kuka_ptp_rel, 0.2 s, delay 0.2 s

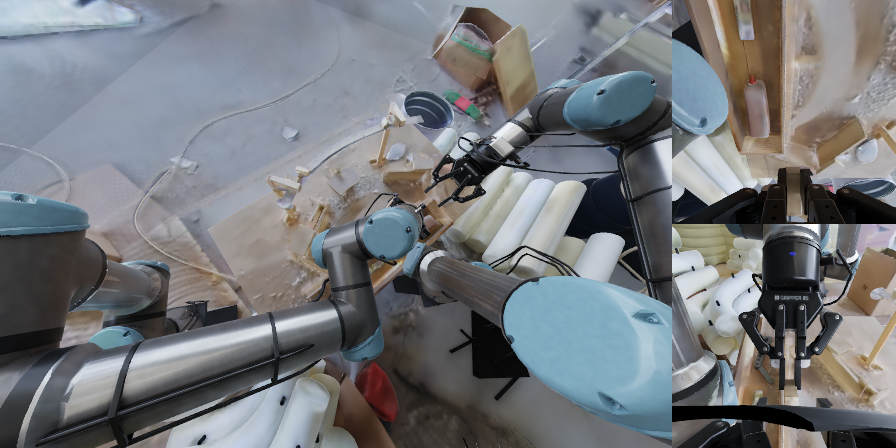R joints 58 -109 112 -47 -67 20, 250 -353 314, -36 68 -64, 88 47 0, 48. L joints 0 -66 88 -151 -72 -21, 220 -295 276, 31 -59 -74, 88 47 0, 15. Camera 74 -3 765, 29 -13 -95, -17 -98 9

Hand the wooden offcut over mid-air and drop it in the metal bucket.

R: PTP_REL {A1 0.39, A2 -0.11, A3 0.57, A4 -0.29, A5 0.21, A6 0.41}
R: GRIP(40.5)
L: GRIP(0.0)
